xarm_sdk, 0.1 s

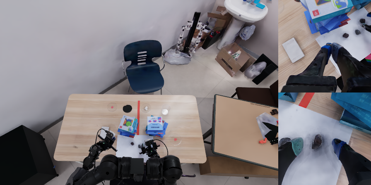R 226 -50 25, 72 29 -63, 38 -93 1, 51. L 211 181 209, 56 -43 -71, -60 -80 1, 0. Camera -87 3 1370, 50 1 -86, 1 -100 0
right.set_servo_cartesian([226.1, -50.1, 25.1, 179.3, -50.8, 22.8])
right.set_gripper_position(469)
left.set_servo_cartesian([211.2, 180.8, 209.2, 179.5, -44.8, -36.8])
left.set_gripper_position(0)

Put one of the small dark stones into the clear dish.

right.set_servo_cartesian([228.9, -46.7, 13.0, 179.7, -51.2, 22.4])
right.set_gripper_position(460)
